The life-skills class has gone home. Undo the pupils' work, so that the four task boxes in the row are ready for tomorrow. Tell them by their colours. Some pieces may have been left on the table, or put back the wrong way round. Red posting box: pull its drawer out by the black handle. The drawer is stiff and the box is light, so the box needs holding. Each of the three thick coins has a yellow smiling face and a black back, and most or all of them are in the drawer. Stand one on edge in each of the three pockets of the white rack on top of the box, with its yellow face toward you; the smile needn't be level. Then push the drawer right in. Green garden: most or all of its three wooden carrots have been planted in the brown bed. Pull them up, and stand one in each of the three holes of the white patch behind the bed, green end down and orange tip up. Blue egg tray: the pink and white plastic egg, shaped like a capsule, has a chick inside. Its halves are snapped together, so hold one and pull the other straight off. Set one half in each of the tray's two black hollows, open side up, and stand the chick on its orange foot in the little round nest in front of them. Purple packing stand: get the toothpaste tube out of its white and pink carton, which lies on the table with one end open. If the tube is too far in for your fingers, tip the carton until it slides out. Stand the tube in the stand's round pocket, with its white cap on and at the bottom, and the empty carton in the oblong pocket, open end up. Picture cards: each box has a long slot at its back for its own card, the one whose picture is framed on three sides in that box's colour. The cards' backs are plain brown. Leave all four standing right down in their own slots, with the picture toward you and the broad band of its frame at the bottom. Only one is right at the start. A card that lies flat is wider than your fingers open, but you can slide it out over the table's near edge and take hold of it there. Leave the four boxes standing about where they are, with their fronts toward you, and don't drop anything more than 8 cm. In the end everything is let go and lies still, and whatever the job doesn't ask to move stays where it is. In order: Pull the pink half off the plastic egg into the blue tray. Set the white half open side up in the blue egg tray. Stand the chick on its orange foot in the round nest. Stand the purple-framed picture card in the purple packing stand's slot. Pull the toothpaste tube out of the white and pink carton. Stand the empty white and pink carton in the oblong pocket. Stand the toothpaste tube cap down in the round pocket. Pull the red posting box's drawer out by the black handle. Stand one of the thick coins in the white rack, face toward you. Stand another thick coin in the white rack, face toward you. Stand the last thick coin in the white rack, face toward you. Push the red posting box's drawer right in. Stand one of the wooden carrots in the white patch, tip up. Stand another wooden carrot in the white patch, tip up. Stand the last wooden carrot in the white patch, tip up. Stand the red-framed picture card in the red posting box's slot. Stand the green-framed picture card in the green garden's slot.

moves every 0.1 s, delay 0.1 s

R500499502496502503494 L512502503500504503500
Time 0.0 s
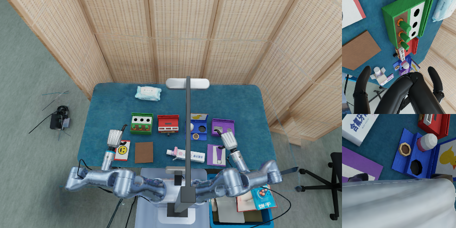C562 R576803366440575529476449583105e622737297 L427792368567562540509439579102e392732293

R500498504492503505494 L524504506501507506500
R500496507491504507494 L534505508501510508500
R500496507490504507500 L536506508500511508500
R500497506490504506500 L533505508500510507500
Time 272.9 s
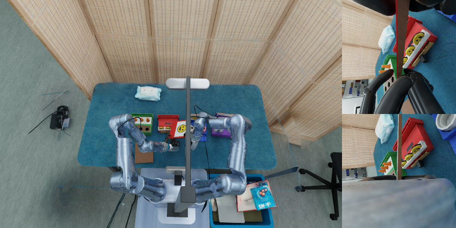C562 R521794367443547568540588473006e576690340 L499804370471541587541587473019e445700346

hold
R500499504502497499498 L490502491
R499498508505493497498 L480504482
R498498514508488494498 L474507480500497497500
R497498516509486492498 L475507484501494493500
R497498517510486492498 L482507493500490489500
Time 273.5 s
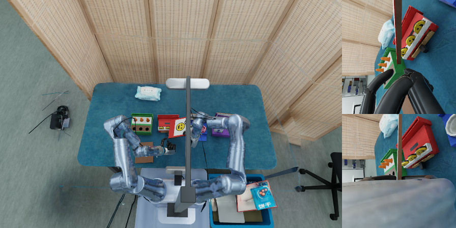C562 R520793371437545564547587486006e573689340 L491806364470541586545586475019e437705345

R498498517510485493498 L490507502500488486500
R498498518510485492498 L494504508501488485500
R498498518510485492498 L493503506501488485500
R497498517510485493498 L493502504500489485500
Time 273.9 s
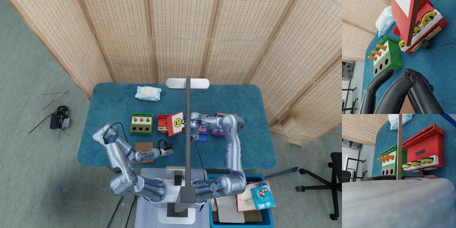C562 R519792378429544555557581509006e567689341 L487809365465548580564575484019e421718339

R498498518510485493498 L493501504499489485500
R496498517510485492498 L493499503499490485500
R496498517510486492498 L493497501499490484500e470522463
R497498517509485492498 L492496500498490484500e472519461
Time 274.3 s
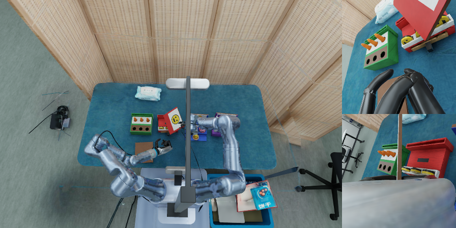C562 R517791385422545543561571536006e562689341 L483809366464559573583556496019e408728326

R498497518510485493498 L492495500497490484500
R497497518510485493498 L492493500497491485500
R496498516510485492498 L491492500497491485500
R496498517510485493498 L491491501497491485500
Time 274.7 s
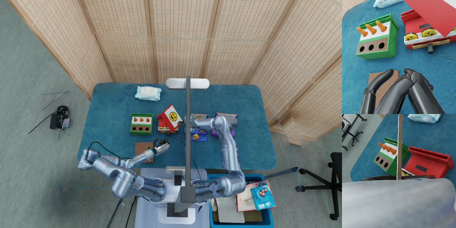C562 R516790391419548533558559556006e560689341 L480807365469570564593537505019e400733313

R497498517510484493498 L490490501497492485500
R498498517509485493498 L490489502497492485500
R498498516509485492498 L489488503498492486500
R497498518510485493498 L488487505497492486500
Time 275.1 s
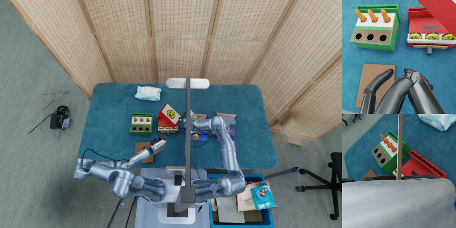C562 R514789398418553522549545575006e558691341 L477803365479581555598515515019e396734304

R497498518510485493498 L487488505497492485500
R498499517510486492498 L487488505497492485500
R498498517510485492498 L487489505497493485500
R498498517509485493498 L486489504497493485500
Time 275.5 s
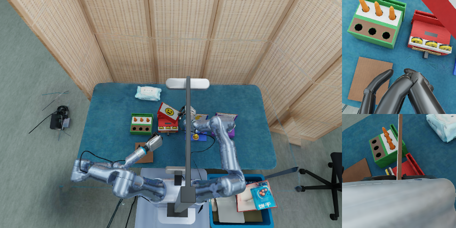C562 R512788405420559512534528590006e558693342 L472799367493588547596493527019e394732301

R499498518510485493498 L485490503497493485500
R498499517510485492498 L484492500496493484500
R498499516509485492498 L484492499495492485500
R498500517509486493498 L484493497495492485500
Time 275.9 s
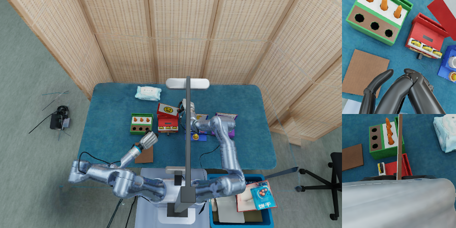C562 R510787412425566503515512598006e560696343 L466795368510591541588473538019e393730299

R499502517509486493498 L485494496495492484500
R500514511506490495498 L484496495494492486500
R501523506504495497498 L484496494493492486500
R501518501 L484497493493492485500
